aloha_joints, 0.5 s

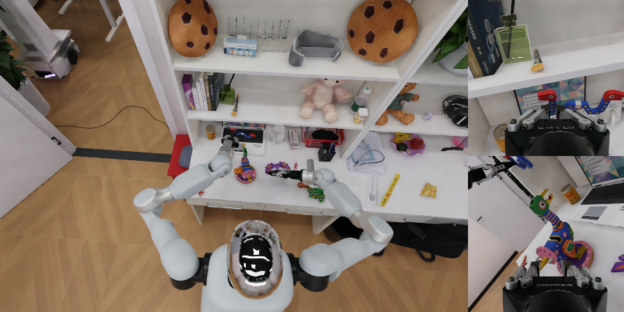R joints -17 32 -41 80 86 -28 -42, 533 -146 170, 29 88 -38, 58 -47 -66, 35. L joints 3 -51 40 -101 -86 29 -51, 697 55 325, 89 -19 -41, -25 -96 -11, 11. Camera -86 42 1442, 49 1 -87, 0 -100 -1
[0.059, -0.897, 0.690, -1.763, -1.504, 0.506, -0.899, 0.11, -0.302, 0.559, -0.707, 1.388, 1.496, -0.491, -0.732, 0.35]

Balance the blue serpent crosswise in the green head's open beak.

[0.072, -1.126, 0.675, -1.597, -1.728, 0.387, -1.304, 0.00, -0.302, 0.559, -0.707, 1.388, 1.496, -0.491, -0.732, 0.35]
